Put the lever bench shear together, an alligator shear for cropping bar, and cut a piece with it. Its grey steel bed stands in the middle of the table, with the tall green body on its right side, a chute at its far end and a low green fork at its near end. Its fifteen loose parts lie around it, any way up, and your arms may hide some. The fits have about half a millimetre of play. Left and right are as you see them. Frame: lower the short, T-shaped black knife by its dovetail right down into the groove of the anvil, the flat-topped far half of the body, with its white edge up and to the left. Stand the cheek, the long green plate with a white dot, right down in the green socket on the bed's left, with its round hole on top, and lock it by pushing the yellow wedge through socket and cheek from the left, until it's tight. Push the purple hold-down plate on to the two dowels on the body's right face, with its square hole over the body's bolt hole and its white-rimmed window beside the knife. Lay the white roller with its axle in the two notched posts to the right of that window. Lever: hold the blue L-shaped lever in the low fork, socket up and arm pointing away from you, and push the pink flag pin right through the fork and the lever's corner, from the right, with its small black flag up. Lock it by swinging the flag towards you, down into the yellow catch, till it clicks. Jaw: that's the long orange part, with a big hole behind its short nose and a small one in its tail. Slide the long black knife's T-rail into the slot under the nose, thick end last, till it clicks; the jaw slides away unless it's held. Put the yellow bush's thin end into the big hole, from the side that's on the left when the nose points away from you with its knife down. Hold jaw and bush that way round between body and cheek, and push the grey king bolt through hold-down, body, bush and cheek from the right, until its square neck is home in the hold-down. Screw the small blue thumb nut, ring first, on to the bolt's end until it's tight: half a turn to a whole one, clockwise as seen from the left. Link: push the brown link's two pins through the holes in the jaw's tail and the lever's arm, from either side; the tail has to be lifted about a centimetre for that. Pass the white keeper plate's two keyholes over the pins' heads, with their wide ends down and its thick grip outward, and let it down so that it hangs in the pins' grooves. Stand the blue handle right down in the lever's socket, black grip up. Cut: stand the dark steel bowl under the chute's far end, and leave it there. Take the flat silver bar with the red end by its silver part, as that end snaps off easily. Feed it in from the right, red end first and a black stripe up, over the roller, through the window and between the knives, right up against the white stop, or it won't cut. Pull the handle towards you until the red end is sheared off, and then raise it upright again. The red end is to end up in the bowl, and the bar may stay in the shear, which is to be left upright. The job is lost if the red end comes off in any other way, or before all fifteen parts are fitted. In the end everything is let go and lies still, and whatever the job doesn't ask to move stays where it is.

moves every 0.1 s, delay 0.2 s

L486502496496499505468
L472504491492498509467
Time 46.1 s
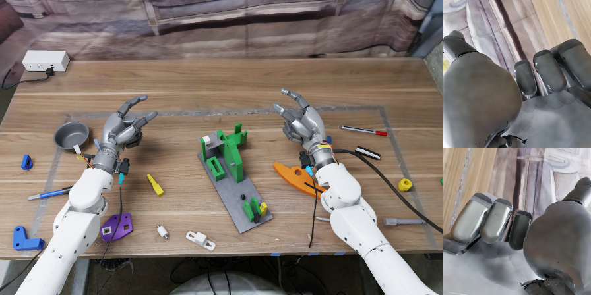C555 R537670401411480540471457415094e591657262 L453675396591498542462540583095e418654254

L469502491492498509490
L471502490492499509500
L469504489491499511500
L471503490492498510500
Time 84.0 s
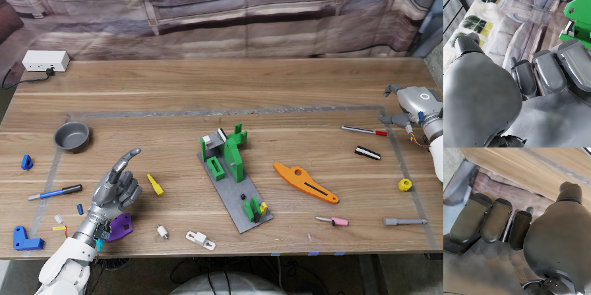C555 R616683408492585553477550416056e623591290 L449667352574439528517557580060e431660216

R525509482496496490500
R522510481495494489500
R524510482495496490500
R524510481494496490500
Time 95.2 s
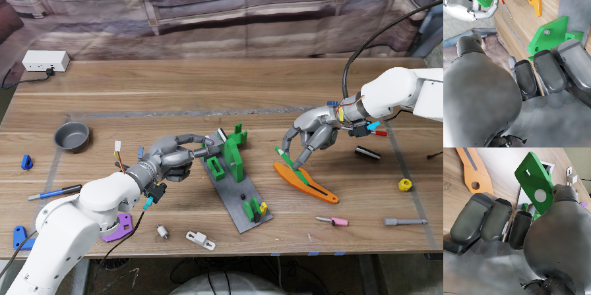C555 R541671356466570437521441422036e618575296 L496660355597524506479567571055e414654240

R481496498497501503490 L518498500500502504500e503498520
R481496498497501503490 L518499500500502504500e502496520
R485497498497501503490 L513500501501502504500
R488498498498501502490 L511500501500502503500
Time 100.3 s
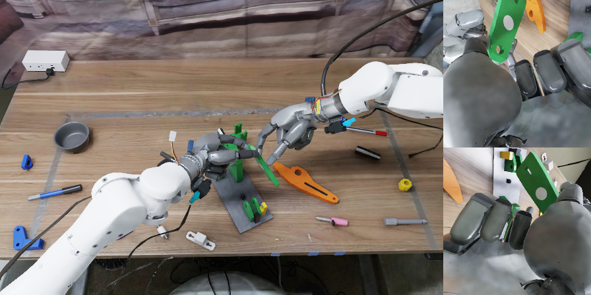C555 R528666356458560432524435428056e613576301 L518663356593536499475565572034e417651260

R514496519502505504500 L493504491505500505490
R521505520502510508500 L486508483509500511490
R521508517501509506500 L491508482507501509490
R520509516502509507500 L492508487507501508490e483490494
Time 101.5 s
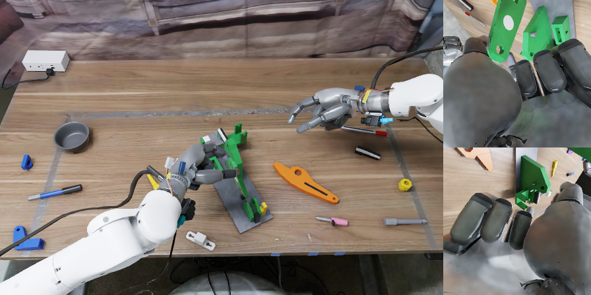C555 R548667379427550453515445418056e617590297 L506670351576563513459531586034e405643256

L485511527510501512490
L488510523507500510490
L493509520504500506490
L496508518503501503490
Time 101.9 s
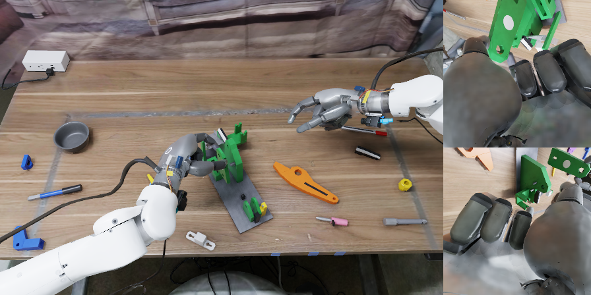C555 R548668379427550454515445418056e617590297 L500673360565572523455512589034e403640259

L496507516503500503490
L497506513502500502490
L499505511502500501490
L499503510
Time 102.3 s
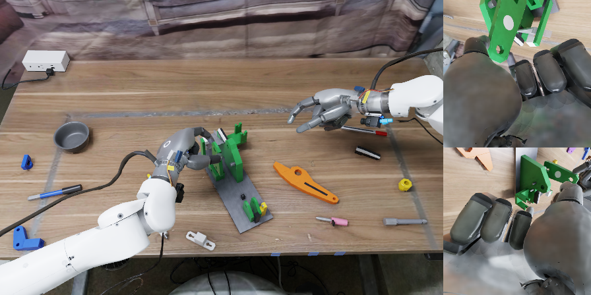C555 R547667379427549453515445418056e617590297 L496677367560576526455505589034e404639262

L499503508501500502490
L499502508
L499502508
L499502507502500501490
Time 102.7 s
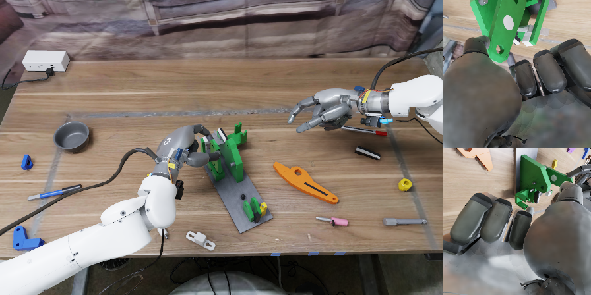C555 R547667379427549454515445418056e617590297 L495679370558576528455502589034e404639264

L500500505
L501500502
L502499502
L501499501
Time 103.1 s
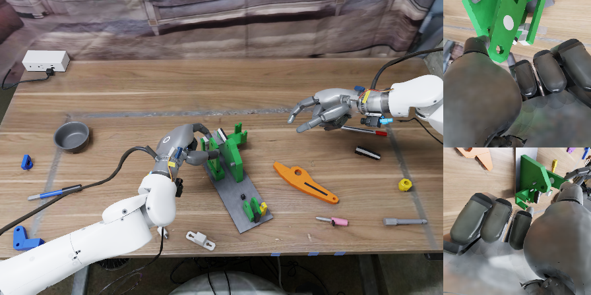C555 R547667379427549454515445418056e617590297 L495680372557577529454501589034e405639264

L501498501
L501498501
L501498501
hold
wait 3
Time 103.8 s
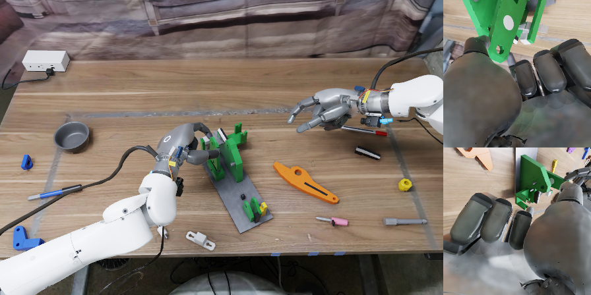C555 R547667379427549454515445418056e617590297 L495679372557577529455500589034e405639265

L500502500500502500490
L501504500
L498505501
L499503500
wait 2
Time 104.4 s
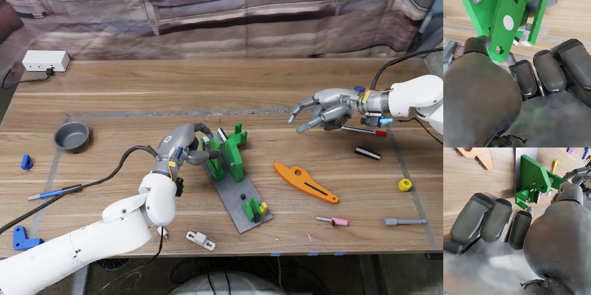C555 R547667379427549454515445418056e617590297 L495680373558577528456500590034e405639265

L499502500499501500490
L499505500
L498505501
L499505500
L500506500
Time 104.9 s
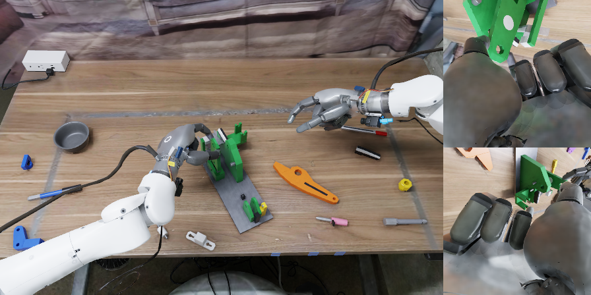C555 R547667379427549454515445418056e617590297 L495681373558577527457501590034e404639265

L500508499
L500509498
L500510499
L499511499
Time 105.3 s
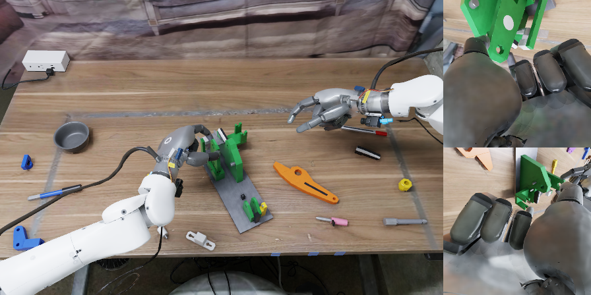C555 R547667379427549454515445418056e617590297 L495683373558577527457500590034e405639265

L498512499
L500500500500500500490
L500500500
hold
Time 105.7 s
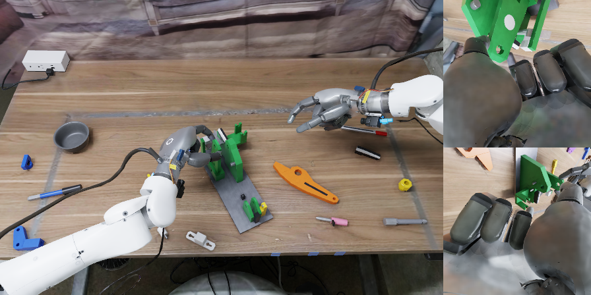C555 R547667379427549454515445418056e617590297 L496683373559576528457500590034e405640265

hold
hold
L497502499501500497490
L495503498502500495490
L496506498501500496490
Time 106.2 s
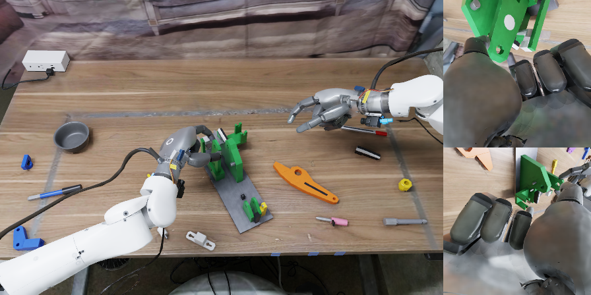C555 R547667379427549454515445418056e617590297 L496683373559575528457500590034e405640264

L497509499
L498509499
L497511499
L496514499
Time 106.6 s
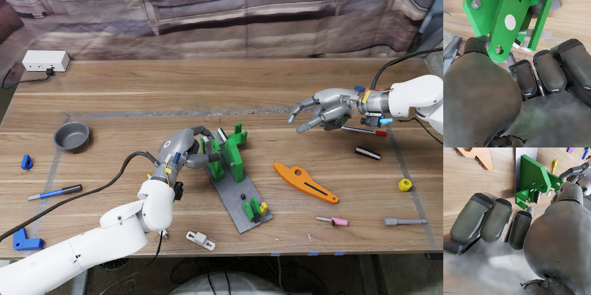C555 R547667379427549454515445418056e617590297 L496683373563572530458499591034e405640262

L500500500500500500490
L500500500
hold
hold
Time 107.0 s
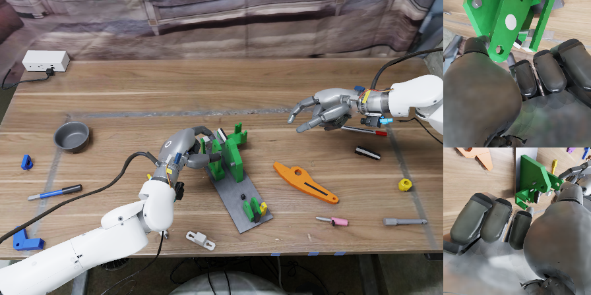C555 R547667379427549454515445418056e617590297 L497683373564571530458499591034e405640262

hold
L497502499502500497490
L495503498503501494490
L495503498502500496490
L496506499
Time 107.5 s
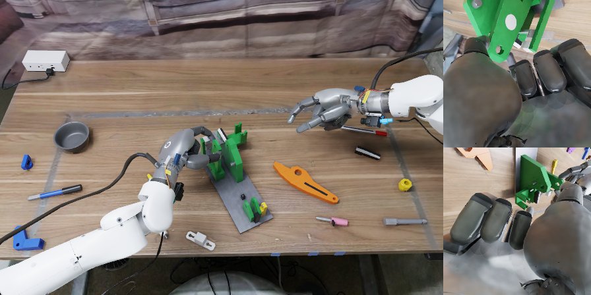C555 R547667379427549454515445418056e617590297 L496684373565570531458499591034e405641262

L498508499
L498508499
L498509499
L497511499
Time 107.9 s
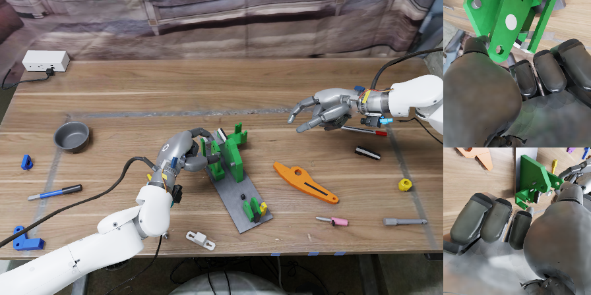C555 R547667379427549454515445418056e617590297 L496684373567567532458498591034e405641260

L497511499
L496513499
L500500500500500500490
L500500500
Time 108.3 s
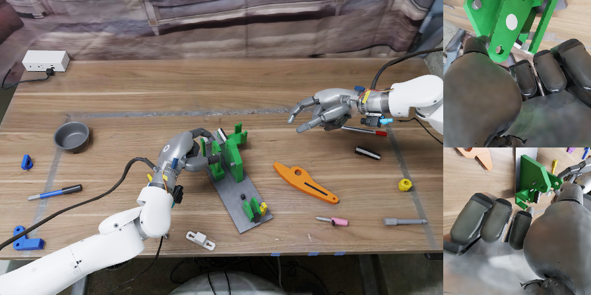C555 R547667379427549454515445418056e617590297 L496685373568566532459498591034e405642260

hold
hold
hold
L497502499501501497490
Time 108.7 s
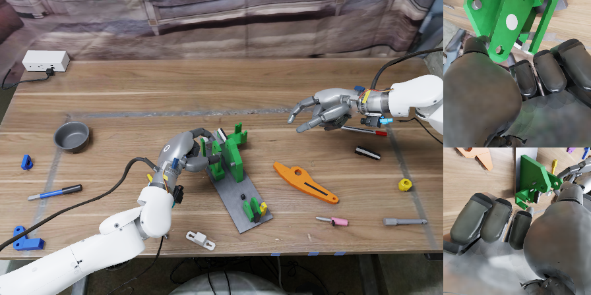C555 R547667379427549454515445418056e617590297 L496685373568566533459498591034e405642260

L495503498502501494490
L495506498501501496490
L497509499
L498509499
L500500500500500500490
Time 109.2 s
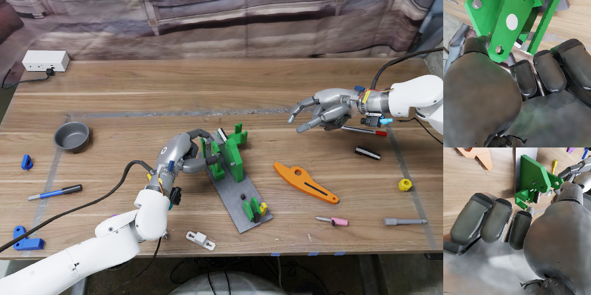C555 R547667379427549454515445418056e617590297 L496685373572561533460498592034e405642259

hold
hold
hold
hold
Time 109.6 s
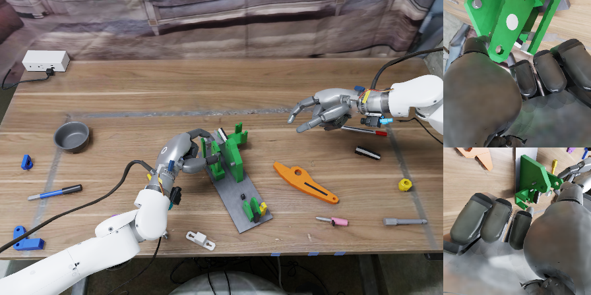C555 R547667379427549454515445418056e617590297 L496685373572561533460498592034e405642259

L500502500
L499503500
L499506500
L500508500
L499509500
L498511499
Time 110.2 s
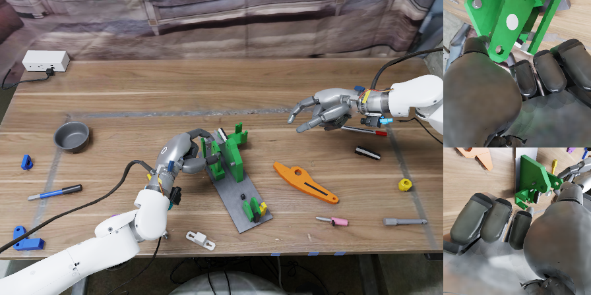C555 R547667379427549454515445418056e617590297 L496685373573560533460497592034e405642259

L498514499
L500500500500500500490
L500500500
hold
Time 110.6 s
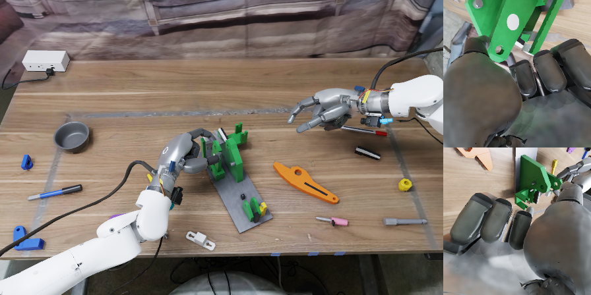C555 R547667379427549454515445418056e617590297 L497685374573559534461497592034e406643259

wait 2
L499500499
L498502499501501500490
L497503498
L496504498
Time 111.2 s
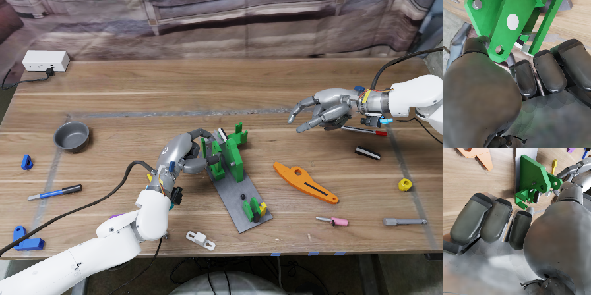C555 R547667379427549454515445418056e617590297 L496685373573560533461497592034e406643259

L497504498
L497505499
L497505499
L497505499499498500490
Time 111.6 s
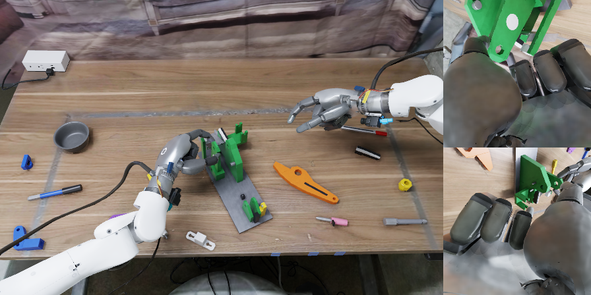C555 R547667379427549454515445418056e617590297 L496685373574559533462496592034e405643258

L498505499
L500504500
L502501500500501500490
L503501501500503500490
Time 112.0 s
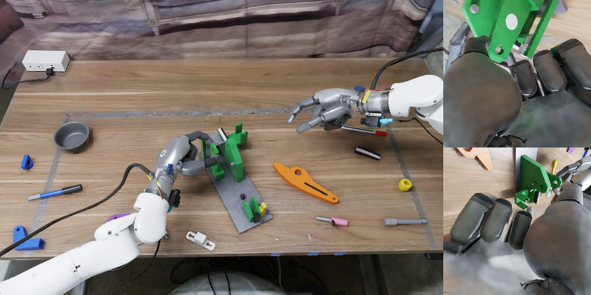C555 R547667379427549454515445418056e617590297 L495687373573559534460497592034e406643258

L502501501500503500490
L501500500500503500490
L499501499
L499501499500500500490
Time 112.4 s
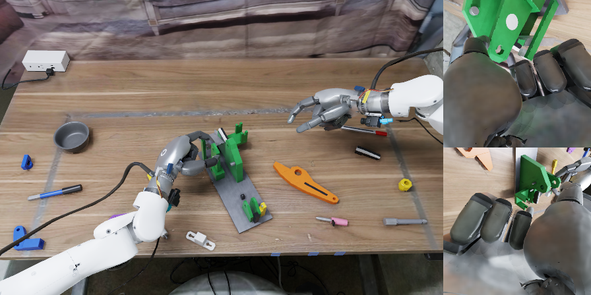C555 R547667379427549454515445418056e617590297 L495687373574559532463497593034e406643258

L499502499500498500490
L499503499
L501504499500498500490
L502504500500497500490
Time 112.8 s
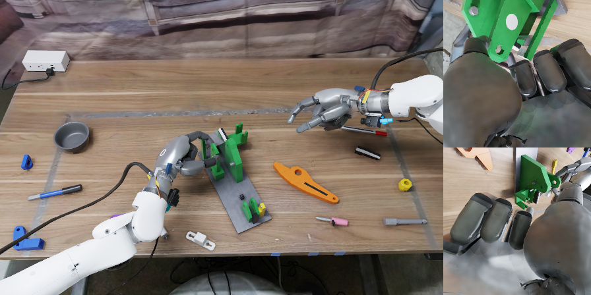C555 R547667379427549454515445418056e617590297 L495688373574559532462497593034e405643258

L502504500
L502503500500500500490
L500503499500502500490
L499503499499503500490
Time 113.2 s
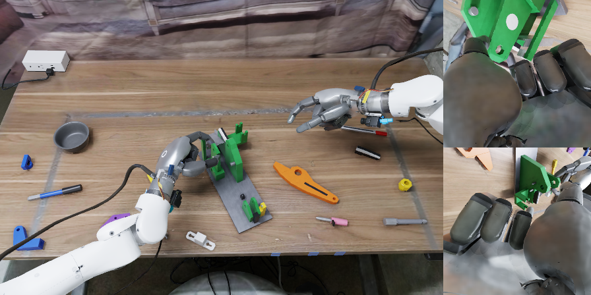C555 R547667379427549454515445418056e617590297 L496688373573559534460496592034e406644258

L499501499
L499503499
L500504499
L500505499500499501490
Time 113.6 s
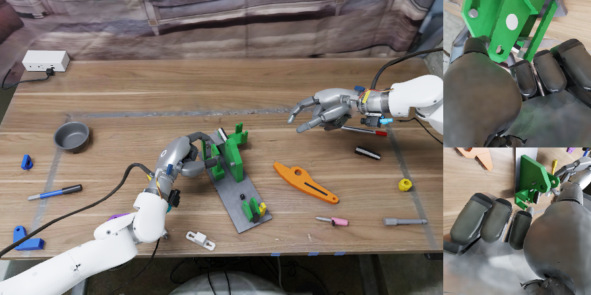C555 R547667379427549454515445418056e617590297 L495688373574559532462497593034e406643258

L500505499
L500504499
L500502499
L500503499
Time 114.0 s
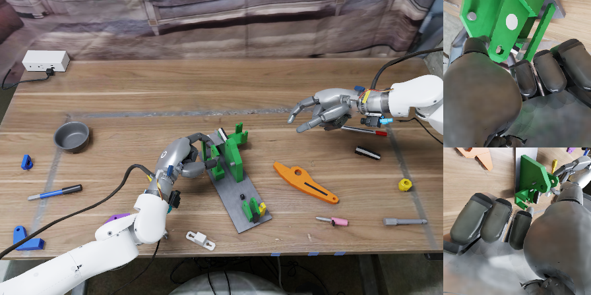C555 R547667379427549454515445418056e617590297 L495689373573560533462496592034e406644258

L500500500
hold
hold
hold
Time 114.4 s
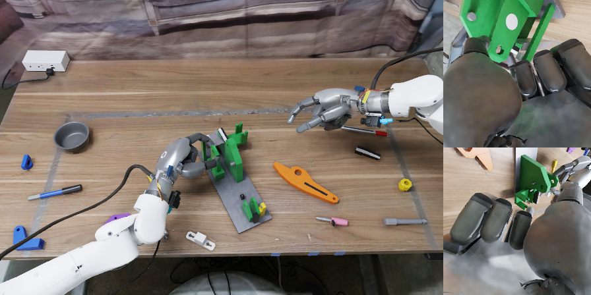C555 R547667379427549454515445418056e617590297 L495689373573559533462496592034e406644258

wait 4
L500500500500500500523
L500500500500500500523
L500500500500500500518
hold
hold
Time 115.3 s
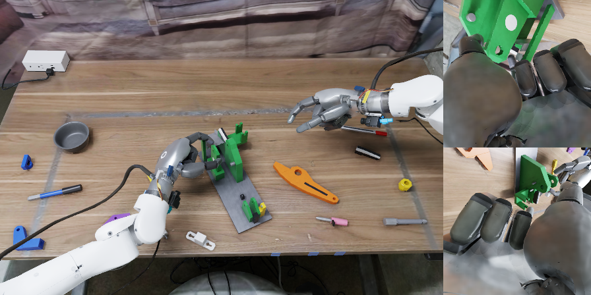C555 R547667379427549454515445418056e617590297 L495690373573560533461497592051e406644258

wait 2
L497494499
L494490497
L488480496
L484474494
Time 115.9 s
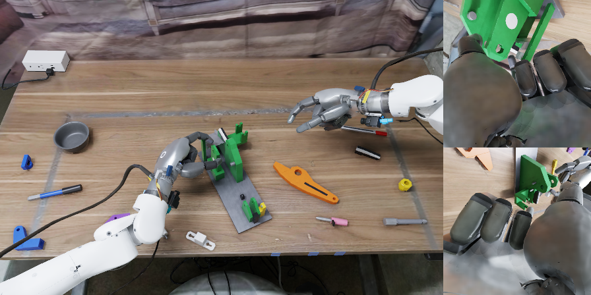C555 R547667379427549454515445418056e617590297 L494688373573560533462497592052e405642258

L483484495502506505473
L485500496504512511473
L482507499504513514492
L481508500504512513500
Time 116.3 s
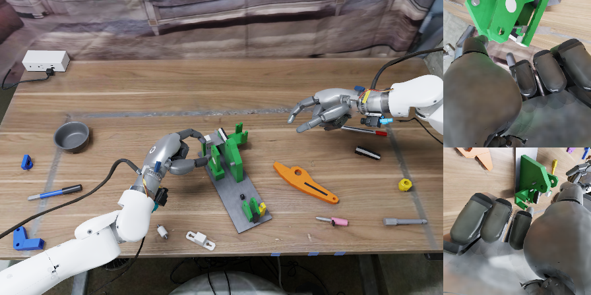C555 R547667379427549454515445418056e617590297 L489682370572563529468494594031e399636256

L482507501504513513500
L482508500504513513500
L482507501505513513500
L482508501504513513500
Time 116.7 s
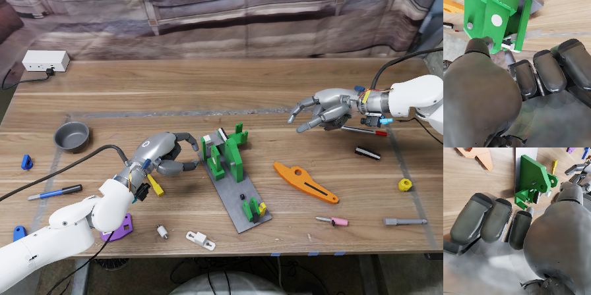C555 R547667379427549454515445418056e617590297 L483686368564575519489485598025e395629258

L482507501504512513500
L481506502504512514500
L482506501504513513500
L483506502505513513500
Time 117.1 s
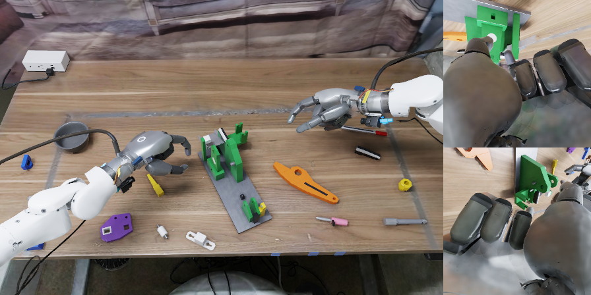C555 R547667379427549454515445418056e617590297 L477690366551585512512480597025e393625260

L483506502504513513500
L485505501504513513500
L484505502505513513500
L485505502504513512500
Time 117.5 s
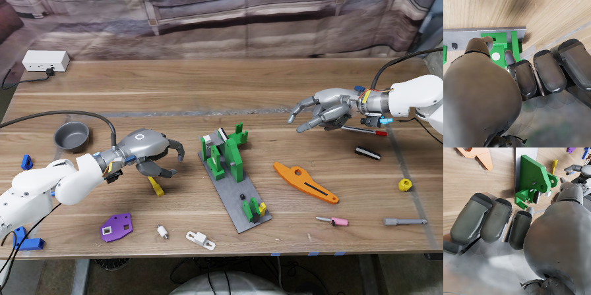C555 R547667379427549454515445418056e617590297 L470693365535593507535480592025e393622265

L485505502504512512500
L486505502504512513500
L486505500504513513500
L487504501504514512500
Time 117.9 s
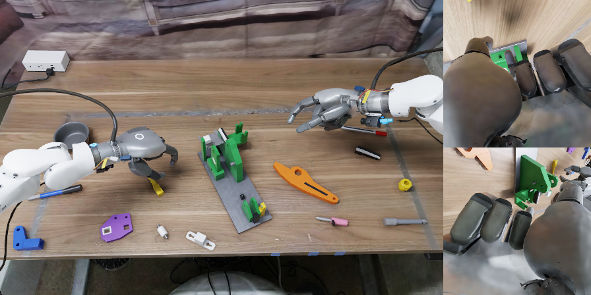C555 R547667379427549454515445418056e617590297 L463697364518598507555484582025e394620270

L486504502504513512500
L488504502504512511500
L494501502503508507500
L497503502502505504500
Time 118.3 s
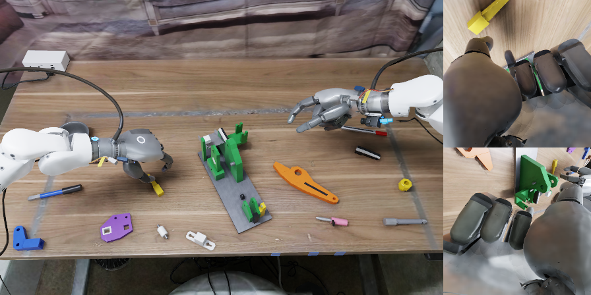C555 R547667379427549454515445418056e617590297 L458700363503600509570492571025e396618275

L497506501502504503500
L497507500501503503500
L498505501501503503500
L498505502501503503500
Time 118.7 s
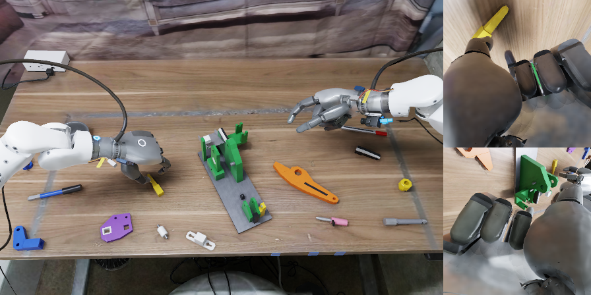C555 R547667379427549454515445418056e617590297 L454703363494599512577497563025e398617278

L499505502501503502500
L498505501501503502500
L499503501500502502500
hold
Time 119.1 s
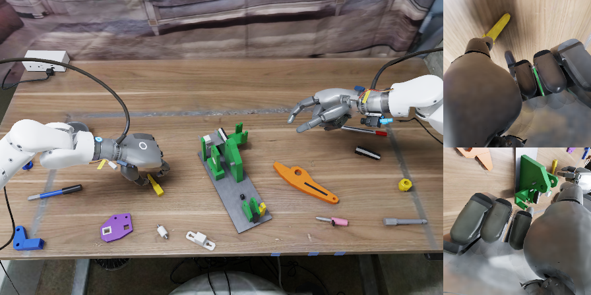C555 R547667379427549454515445418056e617590297 L453705363491599514580499560025e399617280

L501499502
L501500501
hold
hold
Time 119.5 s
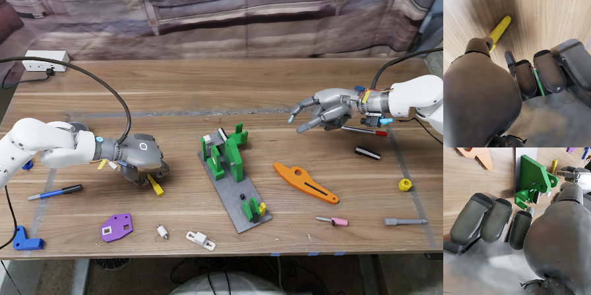C555 R547667379427549454515445418056e617590297 L453706363490599513581500559025e399617280

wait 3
L500503500
L500506501
L500507501
L500508500
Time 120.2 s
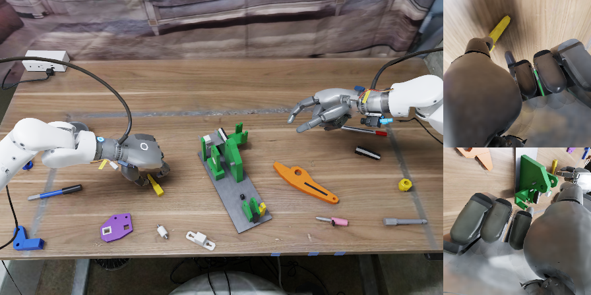C555 R547667379427549454515445418056e617590297 L453706363490599514581500559025e400617281

L500508500
L500509499
L500509499
L500510499
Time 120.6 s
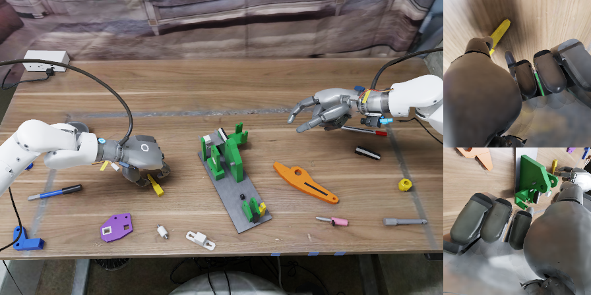C555 R547667379427549454515445418057e617590297 L453709364490598514581500559025e401618282

L500509499
L500509498
L500509499
L500509499
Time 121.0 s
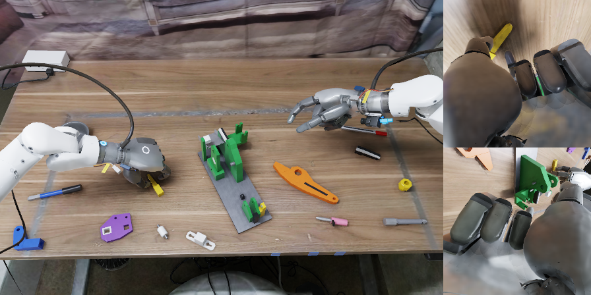C555 R547667379427549454515445418057e617590297 L453712364490598514581500559025e402619283

L500508499
L500507498500500500474
L500506498500500500474
L500505497499500500495
